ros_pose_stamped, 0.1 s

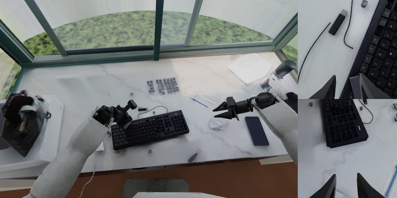R 473 -286 131, -1 79 -61, 100 1 0, 28. L 470 169 74, 30 -38 -87, -80 -60 -2, 33. Base. Head 0 61. Camera 162 58 826, 49 0 -87, 1 -100 0
right_pose: {position: {x: 0.4732, y: -0.2862, z: 0.1310}, orientation: {x: -0.629, y: -0.638, z: -0.312, w: 0.315}}
right_gripper: {position: 0.0284}
left_pose: {position: {x: 0.4696, y: 0.1690, z: 0.0737}, orientation: {x: 0.863, y: -0.437, z: 0.229, w: 0.107}}
left_gripper: {position: 0.0330}
base: {forward: 0.0000, left: 0.0000, turn_left: 0.000}
head: {pan: 0.000, tilt: 1.057}

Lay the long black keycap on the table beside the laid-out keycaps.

right_pose: {position: {x: 0.4733, y: -0.2861, z: 0.1311}, orientation: {x: -0.629, y: -0.638, z: -0.312, w: 0.315}}
right_gripper: {position: 0.0281}
left_pose: {position: {x: 0.4600, y: 0.1674, z: 0.0702}, orientation: {x: 0.873, y: -0.416, z: 0.229, w: 0.110}}
left_gripper: {position: 0.0377}
base: {forward: 0.0000, left: 0.0000, turn_left: 0.001}
